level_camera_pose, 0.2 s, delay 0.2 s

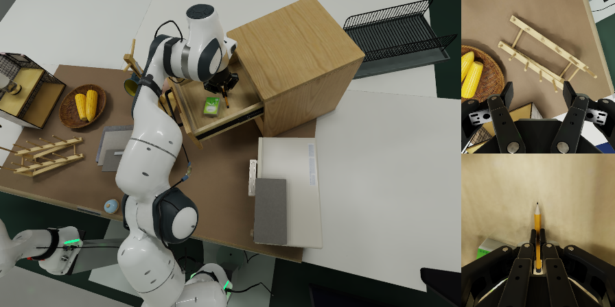R -128 702 506, 0 100 1, 98 0 20, 8. L -1035 619 363, 1 100 0, -64 0 -77, 70. Camera 921, -14 93 34, 99 15 0
R468675376500600501598500520008 L241655341501600500436500423070

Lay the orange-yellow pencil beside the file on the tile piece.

R468658376502599514598495520000
